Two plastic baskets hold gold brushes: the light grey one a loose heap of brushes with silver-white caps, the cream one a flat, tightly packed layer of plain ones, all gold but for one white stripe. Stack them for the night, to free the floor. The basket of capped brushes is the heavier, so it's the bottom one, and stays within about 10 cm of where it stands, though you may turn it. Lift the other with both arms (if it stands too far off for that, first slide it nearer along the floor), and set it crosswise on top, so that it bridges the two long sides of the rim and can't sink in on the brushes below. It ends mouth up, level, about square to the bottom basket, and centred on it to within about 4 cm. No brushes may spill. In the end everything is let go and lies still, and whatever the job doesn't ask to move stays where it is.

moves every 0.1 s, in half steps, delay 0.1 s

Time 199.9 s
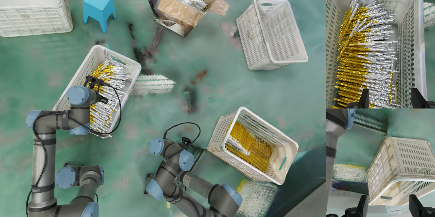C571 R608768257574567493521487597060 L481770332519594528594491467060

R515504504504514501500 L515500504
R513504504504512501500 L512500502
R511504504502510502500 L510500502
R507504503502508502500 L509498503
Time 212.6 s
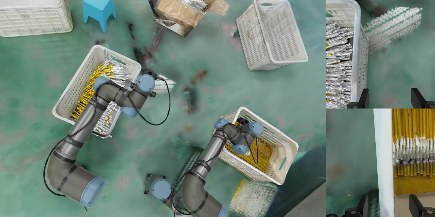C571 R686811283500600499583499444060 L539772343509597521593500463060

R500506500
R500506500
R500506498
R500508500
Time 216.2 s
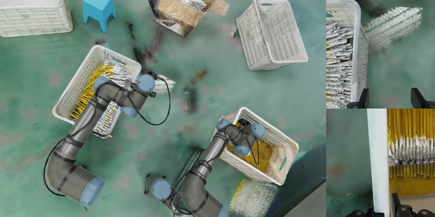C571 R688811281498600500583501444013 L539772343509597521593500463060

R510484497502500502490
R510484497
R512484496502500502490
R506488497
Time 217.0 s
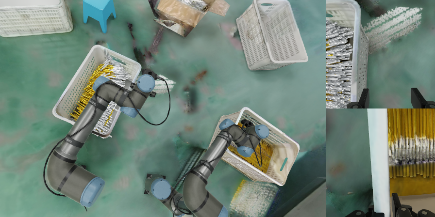C571 R689808280497600501583504444013 L539772343509597521593500463060

R484492504
R484492504
R484492504
R487492506
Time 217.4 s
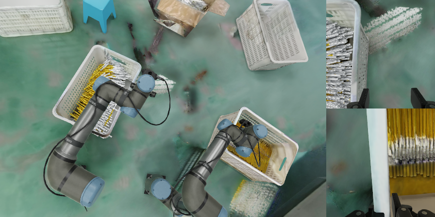C571 R686808280497600501583503444013 L539772343509597521593500463060

R485492506
R485494506
R484492504
R484492504
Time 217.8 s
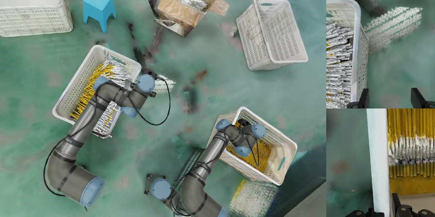C571 R684808281497600501583503444013 L539772343509597521593500463060

R484492504
R485492506
R487492506
R487492506
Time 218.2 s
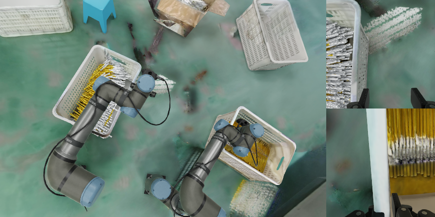C571 R681808282497600501583503444013 L539772343509597521593500463060

R484494504
R484494504
R484492504
R484492504
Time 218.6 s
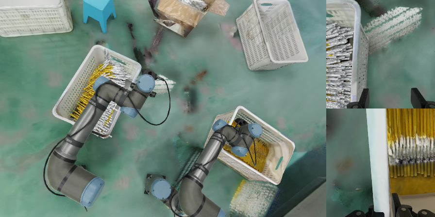C571 R679808282497600501583503444013 L539772343509597521593500463060

R484492504
R485494506502498502490
R487494506
R485494506
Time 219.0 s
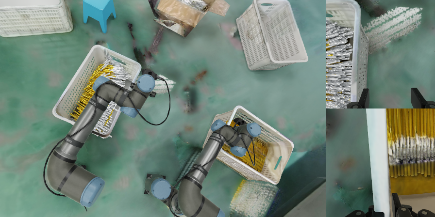C571 R677808283496600501583504445013 L539772343509597521593500463060

R484494504
R488492504
R490492503
R491492505
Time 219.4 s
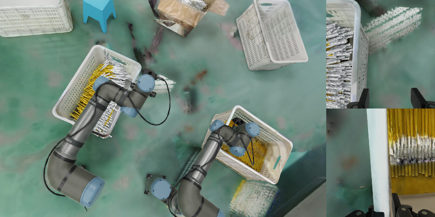C571 R675808283496600501583504445013 L539772343509597521593500463060

R488494504
R488494504
R490494503
R491492505
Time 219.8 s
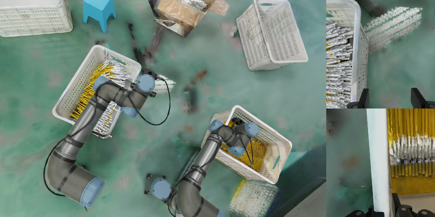C571 R673808283496600501583504445013 L539772343509597521593500463060

R490494503
R490494503
R492494503
R492494503
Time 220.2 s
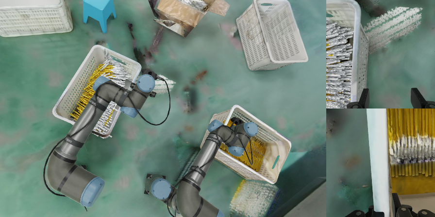C571 R672808283496600501583504445013 L539772343509597521593500463060

R492494503
R492494503
R492492503
R492492503
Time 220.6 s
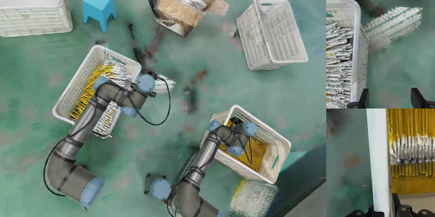C571 R671808284496600501583504445013 L539772343509597521593500463060

R492494503
R492494503
R492494503
R492494503
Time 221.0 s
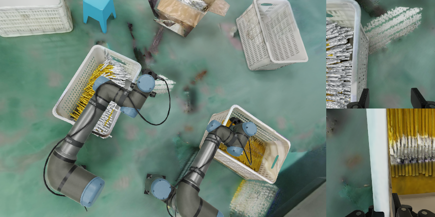C571 R670808284496600501583504445013 L539772343509597521593500463060

R494494503
R496494503
R499494504
R499494504
R498494502
R498494502
R499494504
R499494504
R498494502
R498494502
R499494504
R499494504
R495494505
R489494506
R485494506
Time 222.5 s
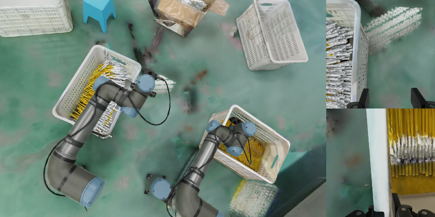C571 R669808284496600501583504445013 L539772343509597521593500463060

R483492505
R484492504
R484494504
R484494504
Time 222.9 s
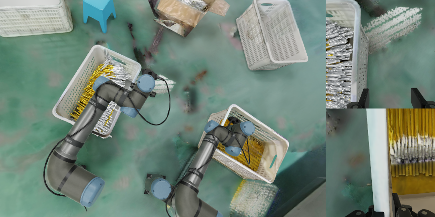C571 R667808284496600501583504445013 L539772343509597521593500463060

R483494505
R483494507
R484494504
R485494506
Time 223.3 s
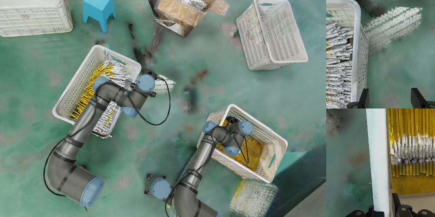C571 R664808285496600501583504445013 L539772343509597521593500463060

R484494504
R483494507
R484494504
R485494506
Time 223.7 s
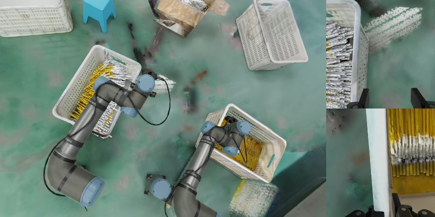C571 R662808285496600501583504445013 L539772343509597521593500463060

R484494504
R484494504
R484494504
R484494504
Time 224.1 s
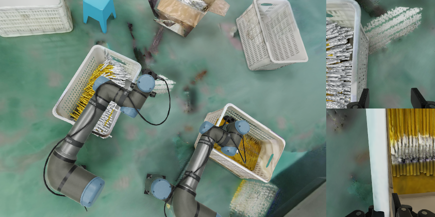C571 R660808286496600501583504445013 L539772343509597521593500463060

R483494507
R483494507502498500490
R483494507
R484494504
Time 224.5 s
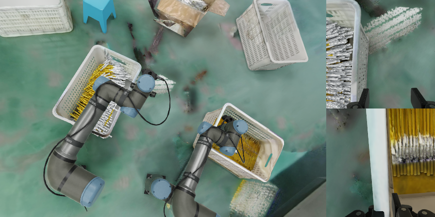C571 R657808286496600501584504445013 L539772343509597521593500463060

R484494504
R484494504
R484494504
R484494504
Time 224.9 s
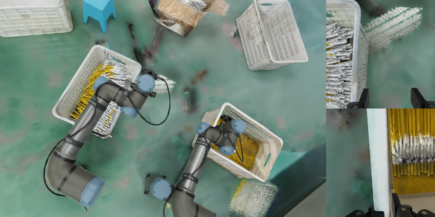C571 R655808287496600501584504446013 L539772343509597521593500463060

R484494504
R484494504
R484494504
R484494504
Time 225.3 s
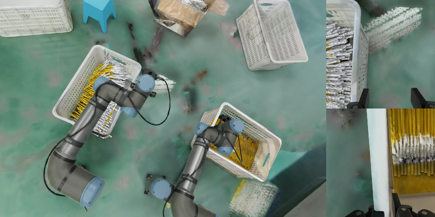C571 R652808287496600501584504446013 L539772343509597521593500463060

R483496505
R483496505
R484494504
R490494503
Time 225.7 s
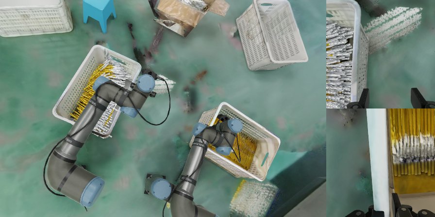C571 R650808288496600501584504446013 L539772343509597521593500463060

R490494503
R488496504
R488494504
R490494503
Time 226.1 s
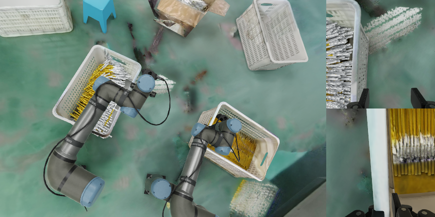C571 R648808288496600501584504446013 L539772343509597521593500463060

R490494503
R490496503
R490496503
R492494503
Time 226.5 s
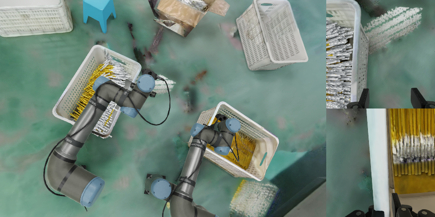C571 R647808288496600501584504446013 L539772343509597521593500463060

R492494503
R492494503
R490494503
R490494503
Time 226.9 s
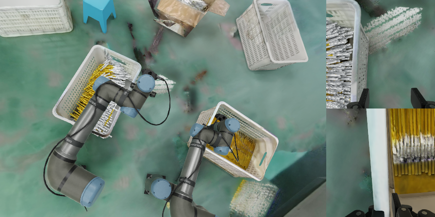C571 R646808288496600501584504446013 L539772343509597521593500463060

R490494502
R492496501
R492496503
R492496503
